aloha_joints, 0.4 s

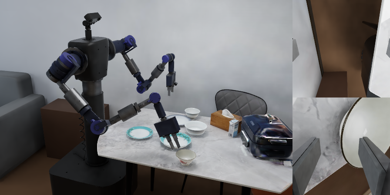R joints 137 -75 -108 -76 4 95 -45, 656 -286 86, 49 -18 -85, 80 -29 52, 37. L joints 58 81 -91 -109 -12 140 -19, 414 485 142, 0 3 -100, 0 -100 -3, 90. Camera 983 -1675 907, -32 88 -34, 94 34 0
[1.019, 1.411, -1.594, -1.897, -0.208, 2.439, -0.327, 1.00, 2.388, -1.316, -1.884, -1.328, 0.065, 1.662, -0.789, 0.42]

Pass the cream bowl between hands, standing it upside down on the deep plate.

[1.019, 1.411, -1.594, -1.897, -0.208, 2.439, -0.327, 1.00, 2.389, -1.314, -1.884, -1.287, 0.067, 1.622, -0.792, 0.40]
